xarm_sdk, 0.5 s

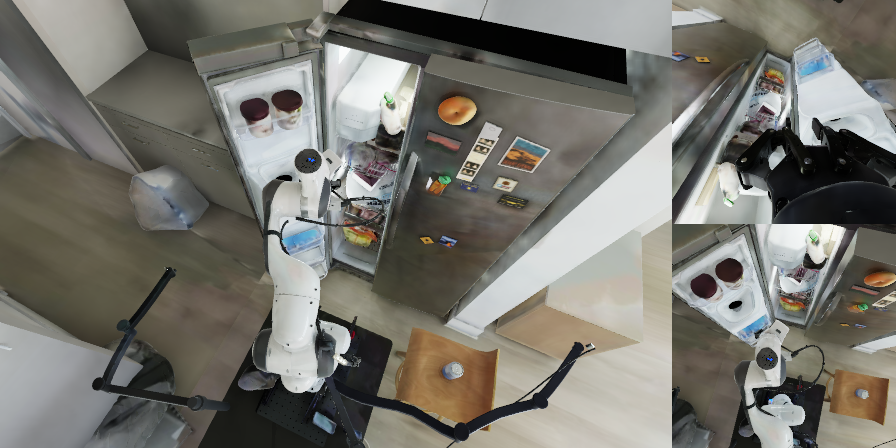R 424 140 1393, 44 10 -89, -33 94 -6, 42. Camera -221 -172 2299, 49 20 -85, 38 -93 0
arm.set_servo_cartesian([424.5, 140.1, 1393.5, -176.2, 26.8, -158.8])
arm.set_gripper_position(409)

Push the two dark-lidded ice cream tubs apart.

arm.set_servo_cartesian([445.7, 225.7, 1544.1, -180.9, 44.8, -145.9])
arm.set_gripper_position(168)
